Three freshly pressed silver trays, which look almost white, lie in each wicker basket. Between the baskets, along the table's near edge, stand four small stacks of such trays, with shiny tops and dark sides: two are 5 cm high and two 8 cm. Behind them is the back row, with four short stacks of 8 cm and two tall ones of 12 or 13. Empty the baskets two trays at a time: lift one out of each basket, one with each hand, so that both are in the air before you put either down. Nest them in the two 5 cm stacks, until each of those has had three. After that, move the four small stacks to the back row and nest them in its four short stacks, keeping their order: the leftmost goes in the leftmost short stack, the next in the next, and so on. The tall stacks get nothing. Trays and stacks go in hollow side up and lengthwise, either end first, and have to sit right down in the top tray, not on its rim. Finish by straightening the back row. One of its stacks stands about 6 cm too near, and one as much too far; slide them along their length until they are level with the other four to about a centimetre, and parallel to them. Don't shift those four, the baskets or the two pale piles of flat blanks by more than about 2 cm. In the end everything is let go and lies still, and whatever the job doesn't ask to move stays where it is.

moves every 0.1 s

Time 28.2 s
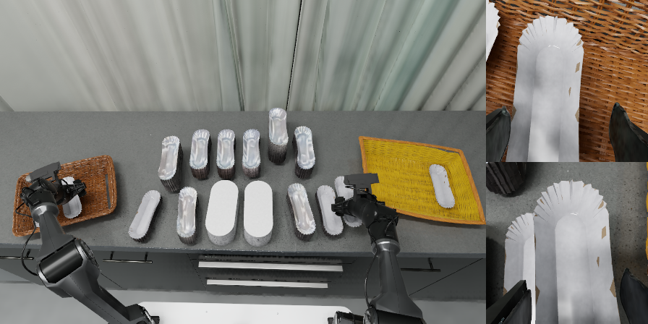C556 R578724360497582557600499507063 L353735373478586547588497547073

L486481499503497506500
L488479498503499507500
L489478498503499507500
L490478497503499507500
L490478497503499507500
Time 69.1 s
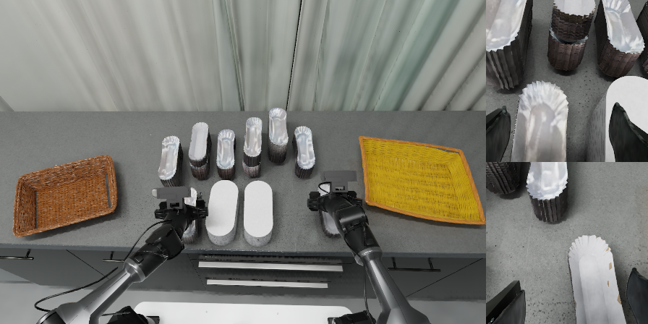C556 R561714360500576566600499501072 L456713357501559581600494503073

R507524496495499501500 L491518488497496506500
R506523497495499501500 L492517490497496507500
R506524497495499501500 L491518489496496507500
R504523499495499502500 L491517492496496507500
R503522500495499502500 L491517494496496507500
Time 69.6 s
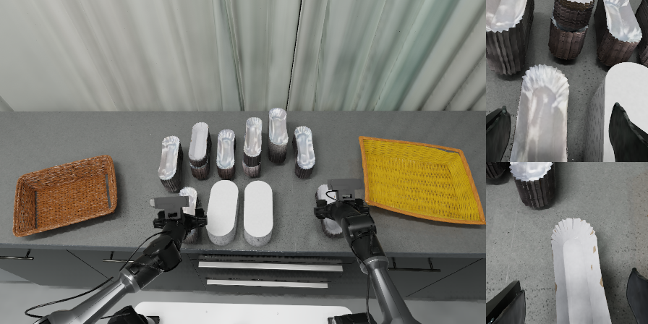C556 R565718356501576565600498502072 L456714351502558581600492503073

R502520501495499502500 L491517495497496508500
R501519502495499502500 L491517496497496508500
R500519502495499502500 L490516497497496508500
R500520502495500502500 L490516497497496509500
R499519503495500503500 L490515498497496509500
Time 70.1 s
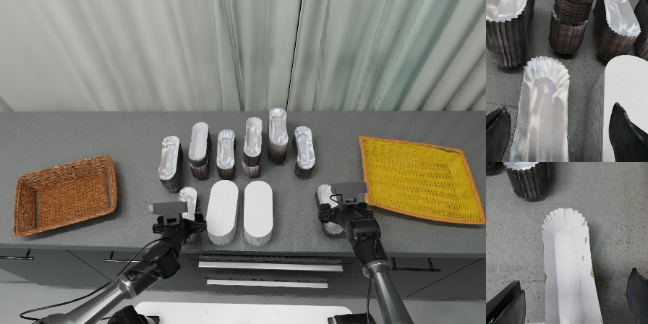C556 R568719354501577564600497502072 L456715348503558582600491503073

R498517505496500503500 L491515501496496509500
R496515506496500503500 L491514503496496509500
R495515506496500503500 L491514503496496509500
R495515507496500503500 L491514503496496509500
R495515507496500503500 L491514503496496509500
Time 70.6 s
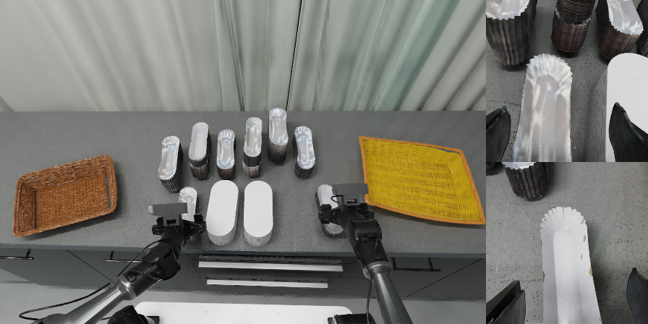C556 R568720354500577564600498502072 L455715348501558581600493505073

R495515506496500502500 L493512503497497508500
R497512504496499501500 L496508503498498506500
R498507502 L498504502500499503500
R498503501 L499501501
hold
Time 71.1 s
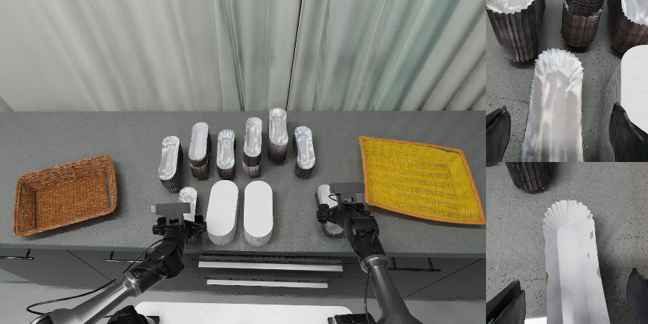C556 R567724356499579561600500503072 L454718348496560580600499506073

hold
hold
hold
R501508502500500500505 L499511501499500500505
R501517503500500500505 L498521502499500501505
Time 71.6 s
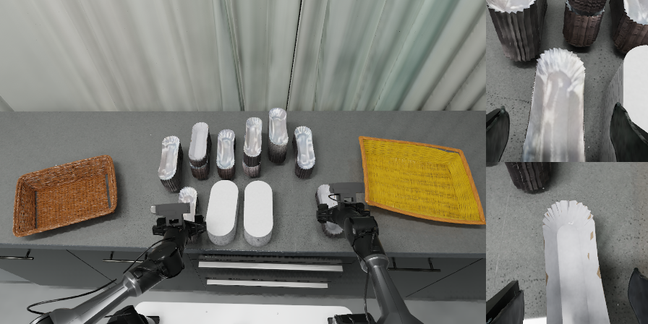C556 R567725356499579561600499503075 L453719348495560580600499507075

R501528503 L498534502
R500535502 L500540502
R500532502 L501537502
R500527501 L500531501
R500518501 L499522501
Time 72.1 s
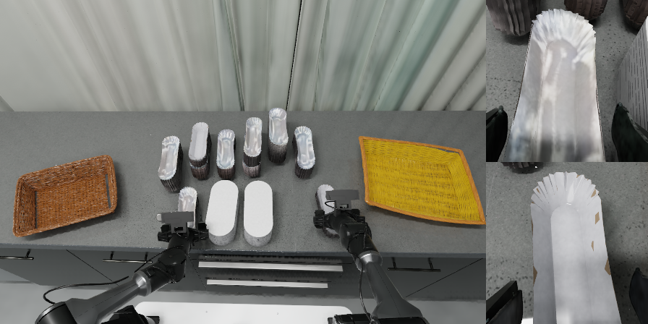C556 R567737357499580560600499503077 L454733349496560580600500505077

R500513500 L498516500
R500508500 L497508500
R500504499 L496504500
R500502499 L496501499
L495501499
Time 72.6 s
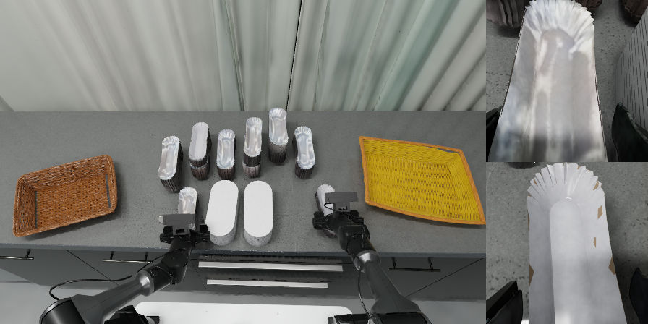C556 R567739357499579561600499503077 L454736349497560580600499504077

L495501499
L494501499
L494501499
L495500500
L496500500
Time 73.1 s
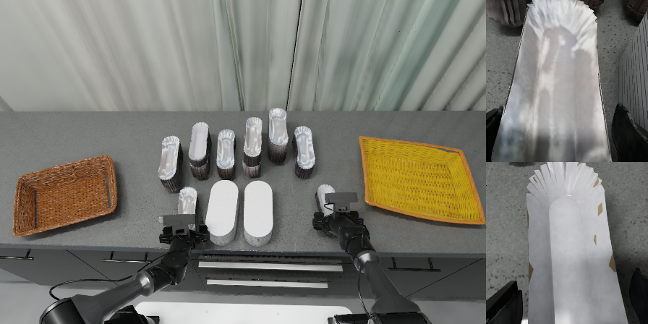C556 R567740357499580561600499503077 L454737349496560580600499505077

L497499500
R500499500500500500468 L498500500499499500468
R500499500500500500468 L499500500499500500468
R500500500500500500481 L499499500500500500481
R500499500500500500482 L500499500500500500488
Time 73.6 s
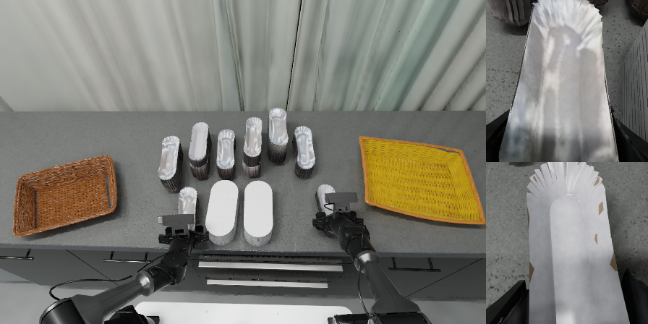C556 R567740357499580561600499503064 L453737349495561579600500506058

R500499500500500500482 L500499500500500499488
L500499501500500499488
R499481510503500500490 L507479507502500498490
R497463521506500500490 L514459514504501496490
R496452525506501500490 L516444518504501497490
R495450523505501500490 L514438518503502498490
R494453519 L511439515
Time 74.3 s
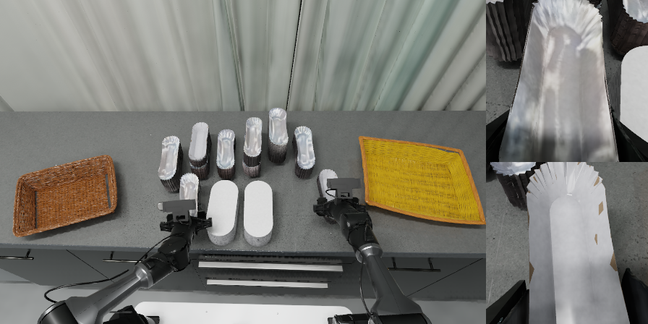C556 R566726364499576565600500501064 L457721354496560580600497508058

R494456517 L511440514502503500490
R494455517501500499490 L513438514502503499490
R494454517 L515437516503504499490
R494456519502501499490 L518441520503504499490
R494458521 L522444524503505499490
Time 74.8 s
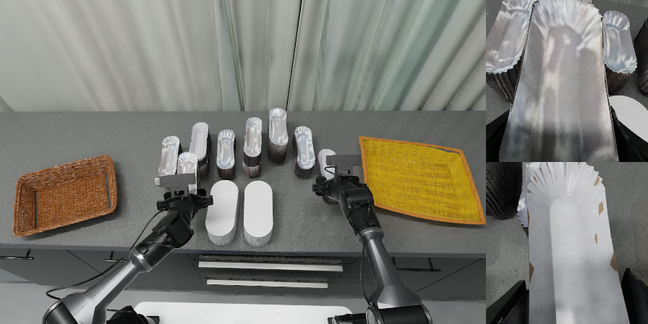C556 R564709372499576566600500501064 L459700360494561579599498510058

R494466522 L526453529504505499490
R493474523501501498490 L528459533505506498490
R494480520 L527465532506506498490
R494484523502502498490 L529470534507506498490
R493485527503502498490 L531473537507506497490
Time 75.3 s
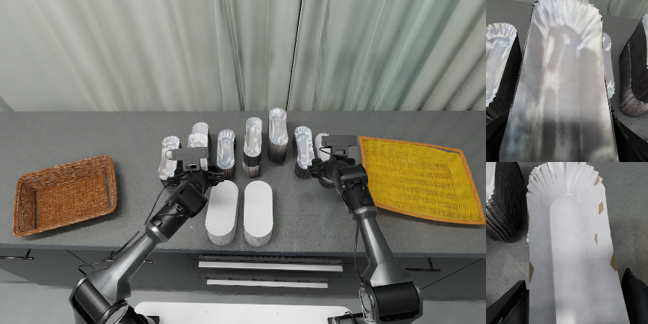C556 R561703382501576565600499500064 L467691371494563577600500508058

R494485524503502498490 L528475533507506497490
R493485527504502498490 L528479535507506497490
R492484529504502498490 L528480537507506497490
R494483525505502498490 L525479532508505497490
R494483525505502498490 L523485532507505497490
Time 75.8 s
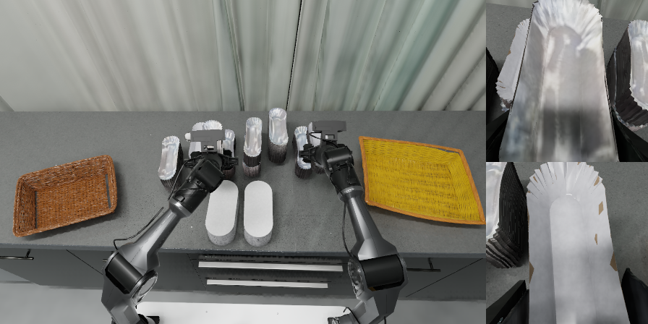C556 R557704395503576565600498498064 L476693384494566575600502507058

R494481526506502498490 L520489534507505497490
R495480523506501498490 L518488533507505497490
R495482523505502498490 L514491534508505497490
R496484522505502497490 L511491534509505497490
R496484520505502497490 L510489532509505496490
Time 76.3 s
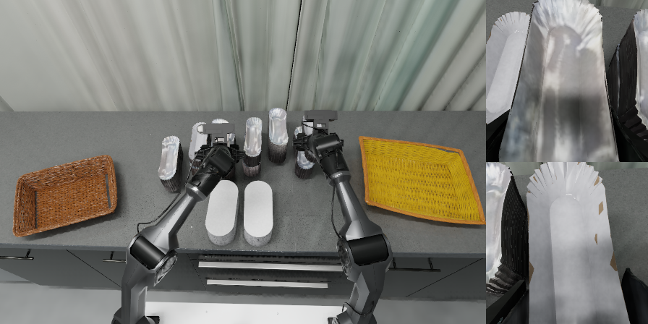C556 R554706406505576565600496496064 L479704396491570570600507506058

R498481511505502498490 L510479524511505495490
R499484506504501498490 L510475520512505494490
R500485504504501498490 L509472518512505494490
R501486504504501498490 L510471518513505494490
R501485503503501498490 L510471517512505494490
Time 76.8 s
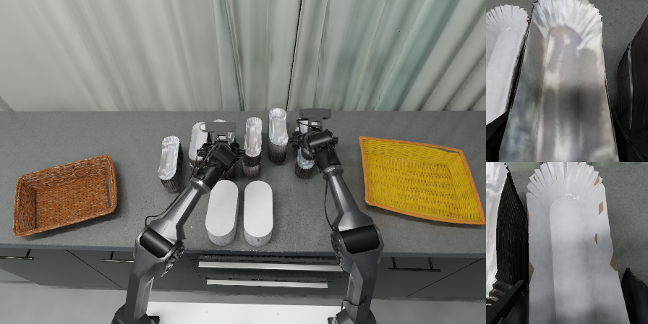C556 R553712411507578563600495496064 L479712402489572568599509506058

R501483502504501498490 L510469515513505494490
R501480500504501498490 L509466514513506494490
R501478499505501498490 L509464513513505493490
R501477499505501498490 L509464513513505493490
R501477499505501498490 L509466513513505493490
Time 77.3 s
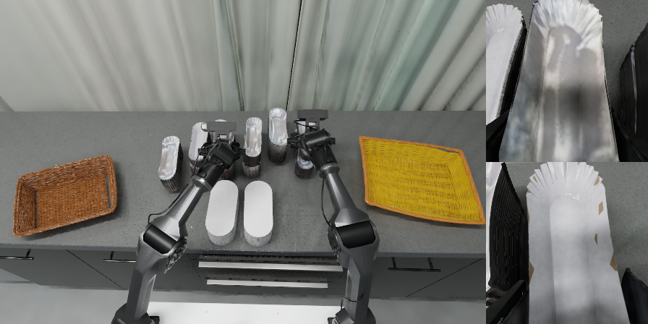C556 R552715413508579561600494495064 L479714405490572568599509505058

R501476499505501498490 L509466512512505494490
R502474498505501499490 L510465509512505494490
R503472497506501499490 L510463507512505494490
R503471496506500499490 L509460505513504493490
R503470495506500499490 L509459505513504493490
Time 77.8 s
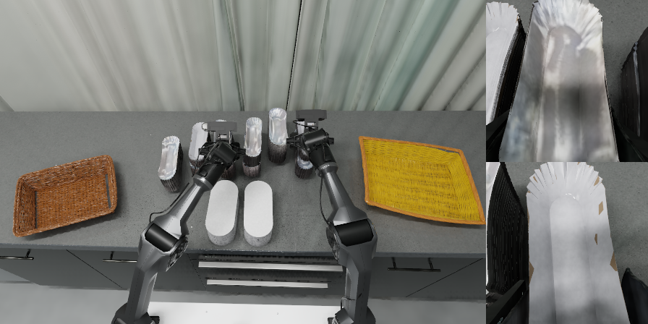C556 R552717414508580560600494495064 L479716406490572568599509505058

R503470495506500499490 L509459505513505493490
R503470496506500499490 L508462505512504494490
R503473496506500499490 L506471504509503496490
R502478497505500499490 L504484503505502498490
R501487498503500499490 L503492503503501499490
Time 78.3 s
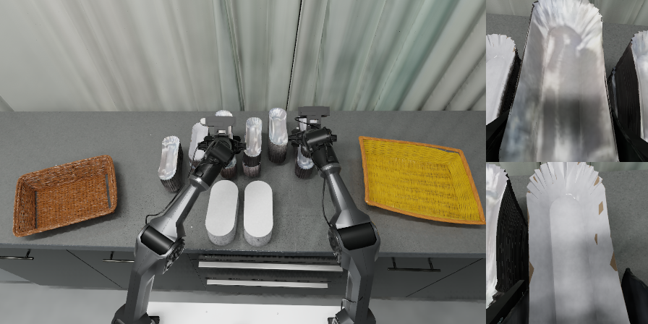C556 R553710413508576564600493495064 L481707407496566575600504502058

R500496499 L501496502
L501497502
hold
hold
hold
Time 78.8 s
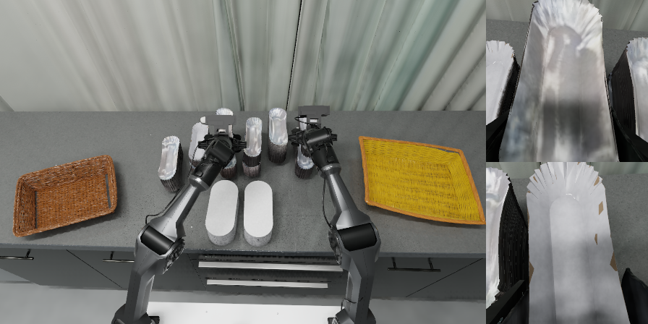C556 R553709413509576564600493495064 L481706408497565576600503502058

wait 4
L500502500
L500502500
L500502500
R500509502 L500510502500497500490
R500518504501500500490 L500519504500495500490
R500524505 L500526505500494500490
R499525506503499501490 L503531504500495501490
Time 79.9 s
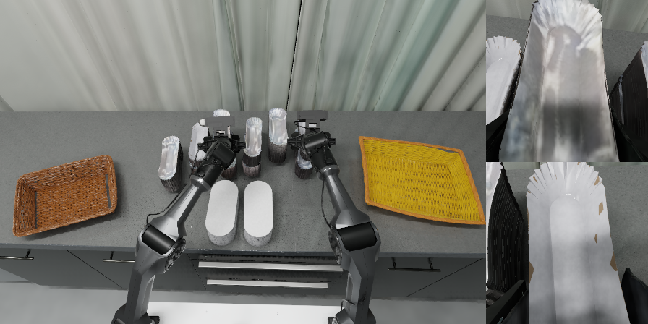C556 R553716413509577564600493495064 L480710410492564576600503508058

R499522505503499501490 L505532502
R500521504 L506530501
R501516504 L505524500
R501512503 L503519500
R501505503 L502512499
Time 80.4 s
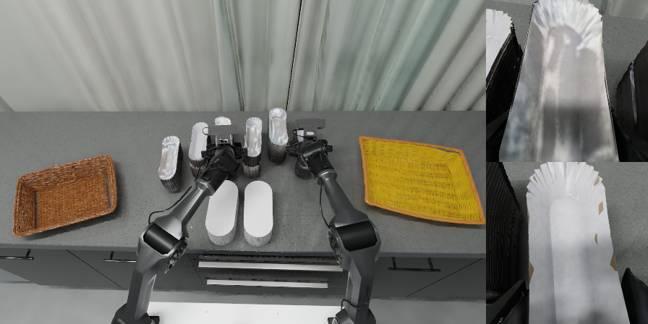C556 R552724414508576565600493495064 L481720410490564576599504510058

R501502502 L502507498
R501500502 L501505497500502501490
L500504497500503501490
L500504497499504501490
L498502497499505501490
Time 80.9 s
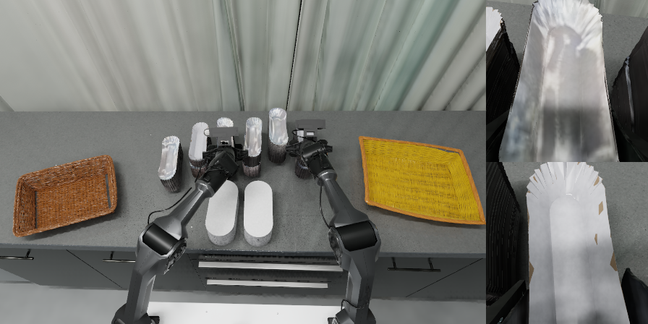C556 R552724414508575566600494495064 L482721410493563577600504506058

L497501497499506501490
L497501497499507500490
L497501497499505500490
L498501497
R502501500500500500514 L499501497499501500514
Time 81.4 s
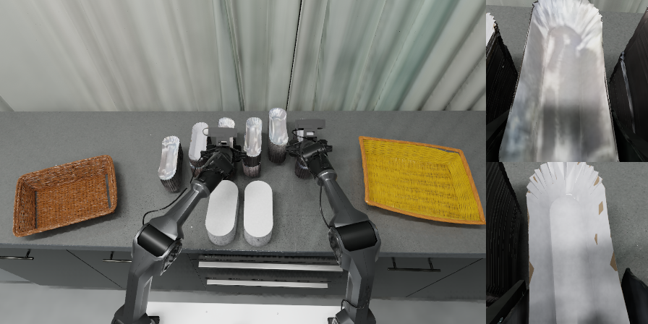C556 R552724414508575566600494495065 L481721410498563577600504499059

R502501500500500500509 L499501497499500500512
R501500500500500500506 L499502497499500499508
L499503497
L500504498
L501503499
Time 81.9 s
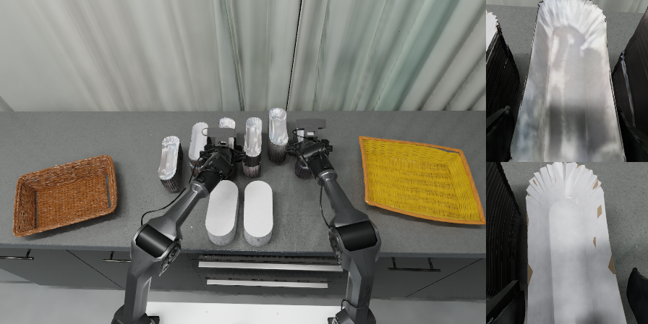C556 R553724414508574566600494495073 L481721410499563577600504499068

R498487502501500500500 L502480501501500499500
R496473504504500501500 L502458503504500498500
R494463504505500501500 L495453499501499500500
R492461503504500502500 L488460493497499502500
R490462500503499502500 L475476487494498502500
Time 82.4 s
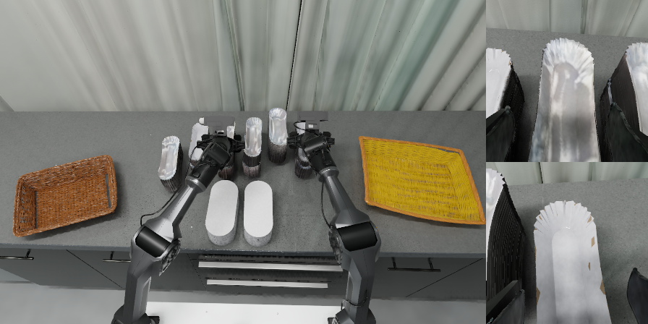C556 R552714417508571570600495494073 L480706409499562578600503499068

R487464499502499502500 L466485484493498501500
R487473498 L469489487494498500500
R485480498 L467497486494498500500
R483488498 L465505485494498500500
R483493499498498501500 L468510486494499500500
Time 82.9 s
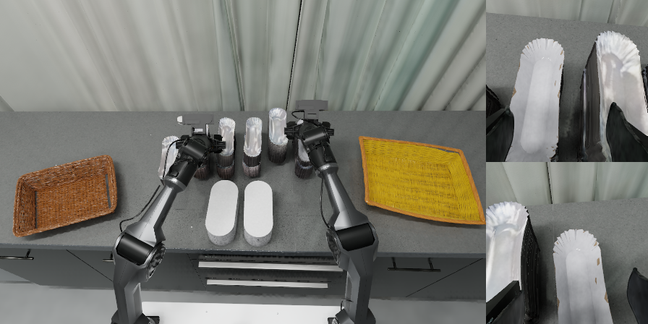C556 R549702416507569572600496494073 L465702403496569573600503503068

R478499500 L469511487495499499506
R474502502499499502500 L467510487495499498506
R474504503 L471510489496499498500
R472503504501499502500 L470511489496499498500
R473500504502499502500 L470512490496499498500
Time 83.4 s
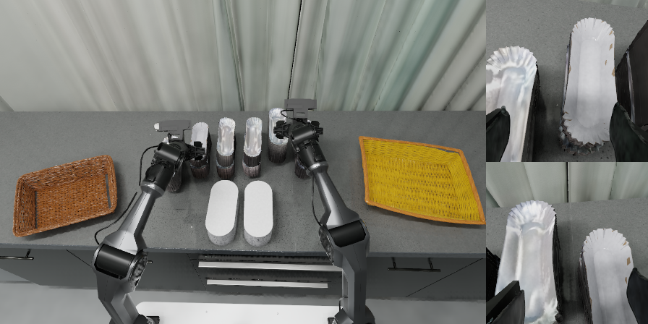C556 R540702417504570572600498496073 L449704397495573568600502506074

R476498504503500502500 L473513490495500498500
R483498503 L484511495496501499500
R486500502 L488510496497501499500
R487502502 L490511497497500498500
R487503502 L490512497497500498500
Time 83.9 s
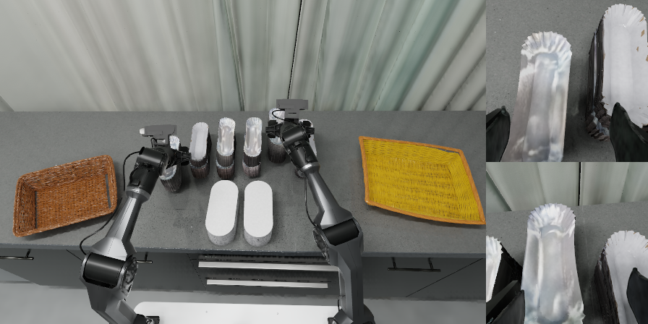C556 R534703418503568573600499496073 L440705392494575566600502507074

R488504502 L491511498497500498500
R489503501 L494511500497500498500
R491502501500500501500 L496510501498500498500
R492501500 L497511501498500498500
R492500500 L497511500497500498500
